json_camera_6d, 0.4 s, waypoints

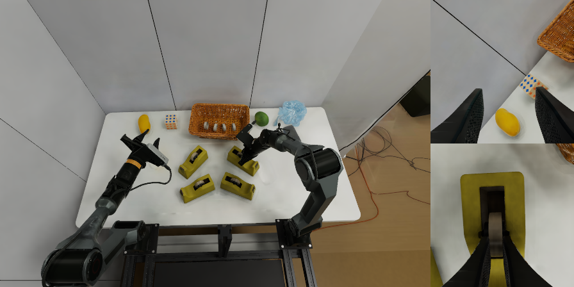R 128 51 1013, -32 32 89, 61 -66 45, 11. L -238 -24 840, 24 -71 66, 69 61 40, 45. Camera 974, -2 -52 -86
{"right": {"position": [0.128, 0.051, 1.013], "rotation": [-0.727, -0.686, -0.014, 0.609, -0.655, 0.447], "gripper": 0.011}, "left": {"position": [-0.238, -0.024, 0.840], "rotation": [0.686, -0.355, -0.636, 0.686, 0.607, 0.401], "gripper": 0.045}}

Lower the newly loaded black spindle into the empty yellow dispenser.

{"right": {"position": [0.128, 0.050, 1.014], "rotation": [-0.733, -0.680, -0.012, 0.602, -0.657, 0.454], "gripper": 0.028}, "left": {"position": [-0.238, -0.024, 0.840], "rotation": [0.685, -0.353, -0.637, 0.686, 0.606, 0.402], "gripper": 0.046}}
